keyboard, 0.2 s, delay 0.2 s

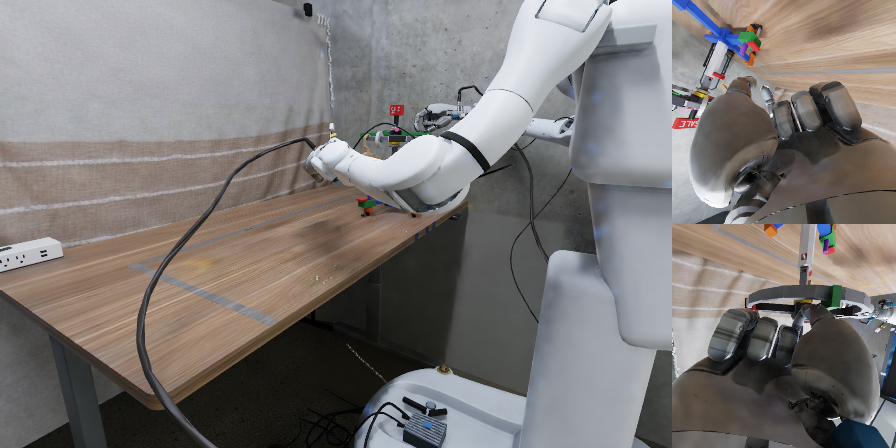R 300 34 1379, -64 75 -18, 70 48 -52, 0, tips -41 -157 227, -41 -161 226, -20 -142 134, 1 -143 131, 21 -149 123. L 17 150 1136, 48 65 59, -77 -1 64, 11, tips -61 154 216, -61 173 216, -32 149 122, -11 151 120, 9 157 112. Camera 329, 0 27 96, 100 0 0

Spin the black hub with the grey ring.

R> s5 i1 L> z2
